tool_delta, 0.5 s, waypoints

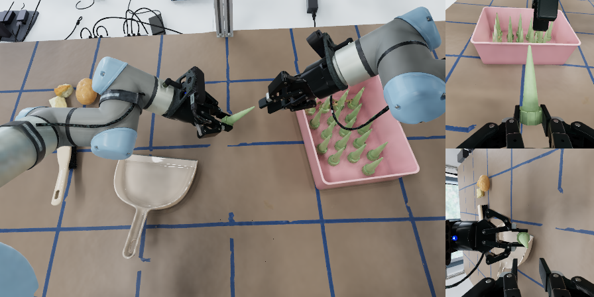R 79 566 366, -76 65 -2, 65 76 2, 32. L -20 647 369, 74 67 2, 8 -6 -99, 31. Camera 797, -4 91 42, 100 5 0

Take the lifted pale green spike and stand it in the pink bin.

R501498500500500500500 L507505501500504510469
